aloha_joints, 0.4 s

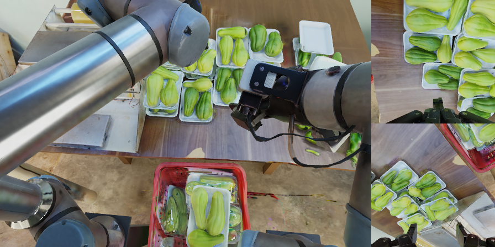R joints 84 -134 123 -109 -64 -48, 319 -82 390, 50 40 -77, -73 67 -13, 61. L joints 52 -87 93 -116 -99 50, 523 10 337, 17 -34 -92, 99 4 16, 0. Camera 74 2 752, 44 8 -89, 9 -100 -5
[0.908, -1.524, 1.625, -2.022, -1.731, 0.876, 0.00, 1.471, -2.343, 2.142, -1.901, -1.111, -0.841, 0.69]

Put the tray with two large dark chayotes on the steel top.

[0.908, -1.524, 1.626, -2.022, -1.731, 0.875, 0.00, 1.381, -1.825, 1.704, -1.738, -1.076, -1.196, 0.69]
